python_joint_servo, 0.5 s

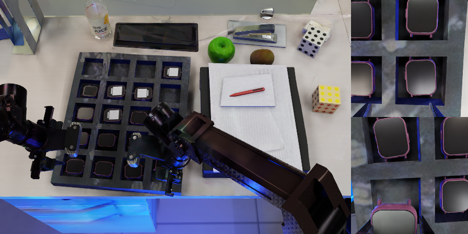R joints 46 114 90 -51 -6 -35, 287 25 74, 6 25 -97, 99 -14 3, 38. L joints 8 101 72 -58 22 103, 326 281 72, 5 -36 -93, -99 8 -9, 50. Camera 1 0 914, 45 0 -90, 0 -100 -1
right.servo_j([0.808, 1.996, 1.575, -0.897, -0.110, -0.605])
right.gripper.move(0.038)
left.servo_j([0.140, 1.759, 1.248, -1.009, 0.377, 1.800])
left.gripper.move(0.050)

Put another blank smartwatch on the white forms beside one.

right.servo_j([0.756, 1.860, 1.549, -1.012, -0.025, -0.248])
right.gripper.move(0.028)
left.servo_j([-0.122, 1.674, 1.139, -0.868, 0.345, 1.502])
left.gripper.move(0.051)
